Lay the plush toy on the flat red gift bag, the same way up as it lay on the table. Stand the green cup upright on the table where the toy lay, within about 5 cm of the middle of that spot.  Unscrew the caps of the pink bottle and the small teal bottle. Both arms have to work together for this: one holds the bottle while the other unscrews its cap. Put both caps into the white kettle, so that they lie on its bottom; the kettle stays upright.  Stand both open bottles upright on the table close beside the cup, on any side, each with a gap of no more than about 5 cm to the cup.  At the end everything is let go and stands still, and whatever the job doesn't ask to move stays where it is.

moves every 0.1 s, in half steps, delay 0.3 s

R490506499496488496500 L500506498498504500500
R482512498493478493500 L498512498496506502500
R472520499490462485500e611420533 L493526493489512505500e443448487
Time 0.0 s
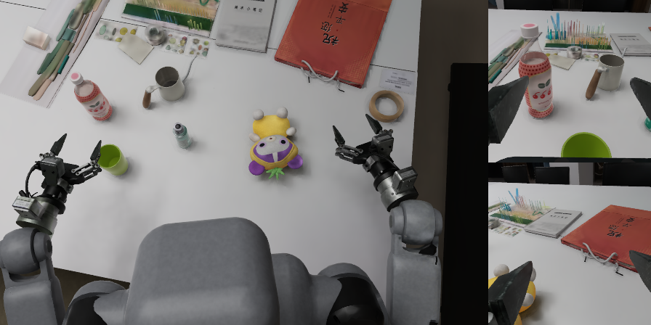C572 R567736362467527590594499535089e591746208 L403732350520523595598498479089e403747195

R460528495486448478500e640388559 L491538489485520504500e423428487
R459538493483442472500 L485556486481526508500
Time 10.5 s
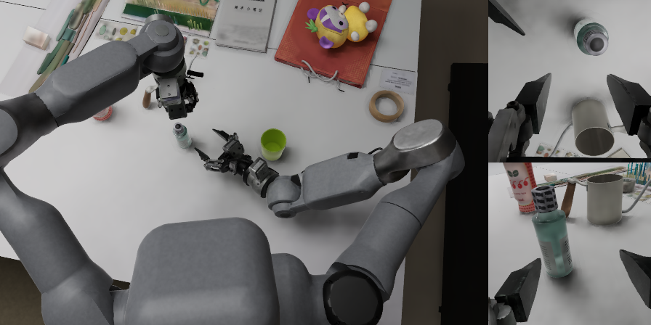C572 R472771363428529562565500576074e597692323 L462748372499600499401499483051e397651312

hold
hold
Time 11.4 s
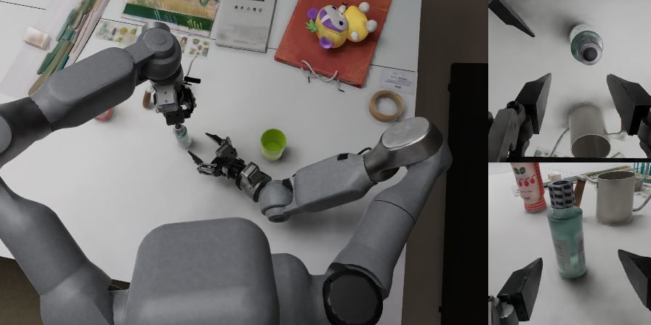C572 R466773361428529563565500576070e591695327 L460751368500600499401499483051e394651311

R464510530502498500495 L494530497500500500495
R482508516502500500460e470496513 L498516500500500500460
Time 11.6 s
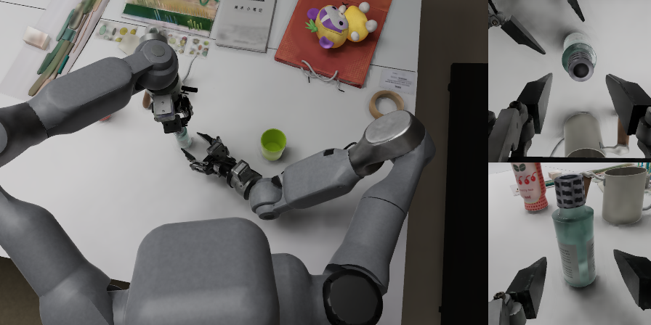C572 R460775363428530562565500576063e584696330 L458756366500600499401500483048e393652310

R492504503500500500460e479488510 L496506500498498500460
R500502500500500500460 L498502502500498500470
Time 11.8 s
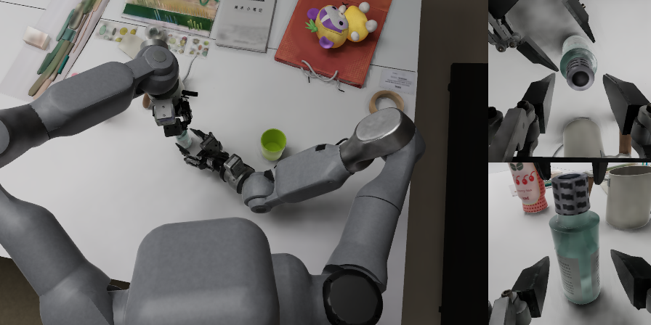C572 R455777368427529562565500576057e579696332 L458760365500600500401500484043e392653310

R502500502500500500460 L498502502500500500475
R502500502500500500460 L498502500500484500475
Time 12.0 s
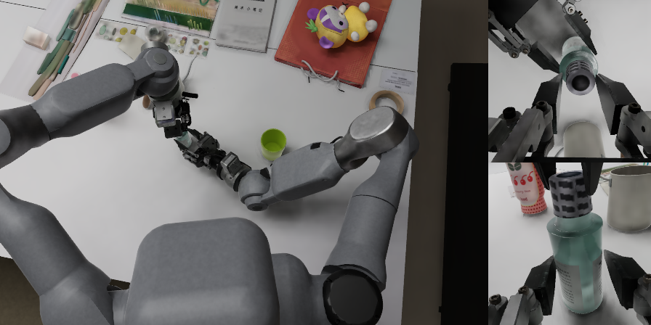C572 R454777368427529562565500576044e578696333 L458760365500600499401500484029e392654310

R502500500500500500460 L498502500500468500475
L498502500500444502490
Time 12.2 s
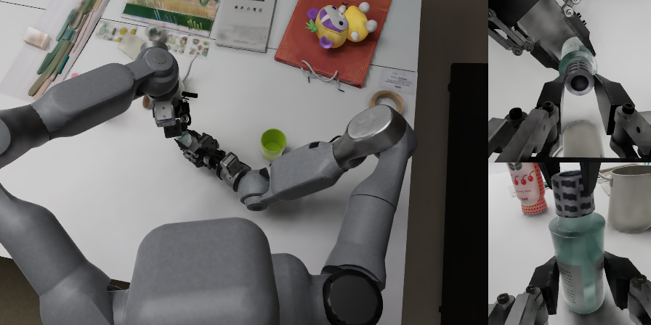C572 R454777368427529562565500576041e577696333 L458760365500600499401500483026e392654310

Re494490503 L498502500500424502490
Re491490505 L496502500500418500490
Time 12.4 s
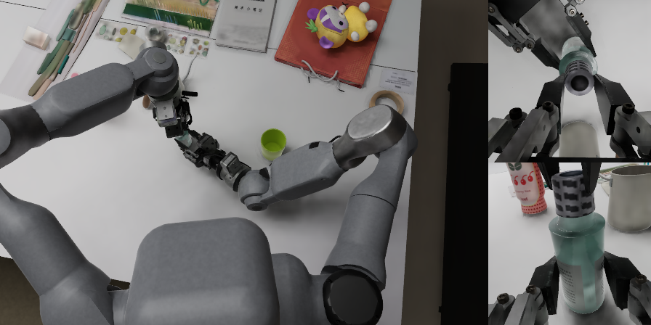C572 R454777368427529562565500576041e577696333 L458760365500600499403500475026e393654310

L494502499498418500490
L496502500498418500490
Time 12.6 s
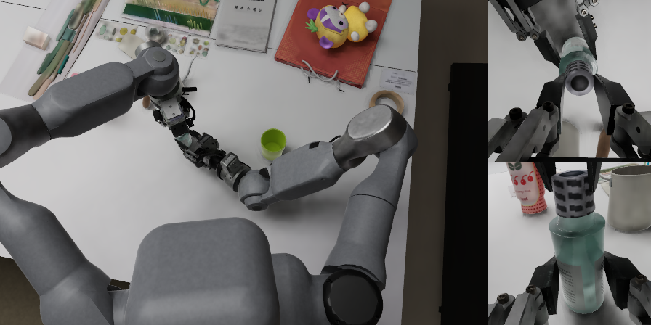C572 R454777368427529562565500576041e577695334 L458760366500600499412500452026e393653310

L496502500500418502490
L496498502500420502490
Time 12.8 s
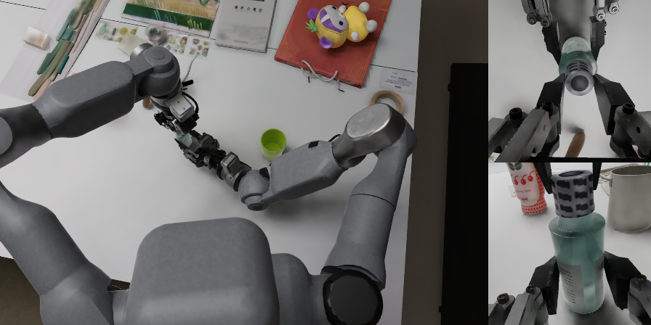C572 R454777368427529562565500576041e576695334 L458760366501600499431500427026e393653311

L498498500500420500490
R502500504 L498484502500436500490
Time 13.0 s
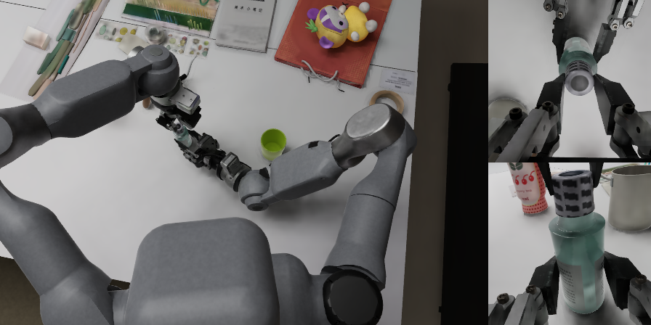C572 R454777368427529562565500576041e576695334 L458760366501600499457500410026e393653311

L494472499500456502490e581378477
L490458499500474504490
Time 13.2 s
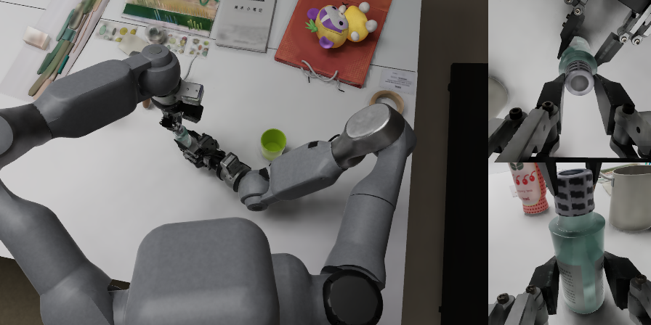C572 R454777368427529562565500576041e576695334 L458760367501600500487500401026e394652311

L490454501500490504490
L490456517499504506490
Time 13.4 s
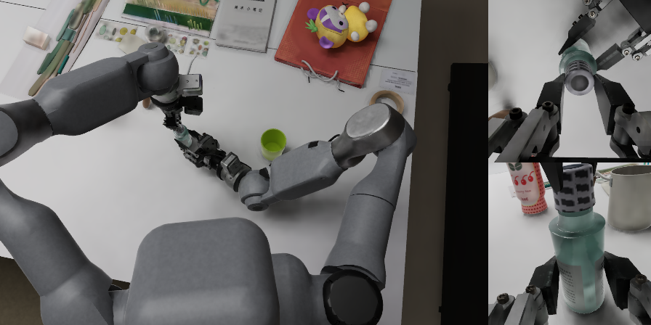C572 R454777368427529562565500576041e576695334 L458758367502600500508499400026e399645309

L492454535501516508490e561454493
R502480496 L485476577504536517490e586476520
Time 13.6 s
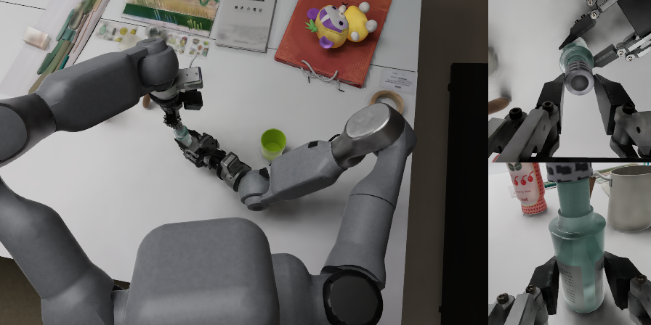C572 R454777368427529562565500576041e576695334 L458754367501600499515499401027e404636307

R507458495 L473500608503552527490
R535452474500496500490 L473516628505562529490
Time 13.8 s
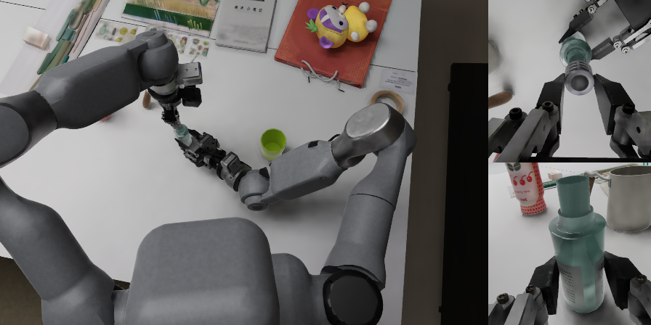C572 R454777369427529562565500576041e576694334 L457750368499600498511498401027e408633307

R564462453500494500490 L472518640510568531490e550564558
R600484433500494500490 L474516622511558525490e517566546
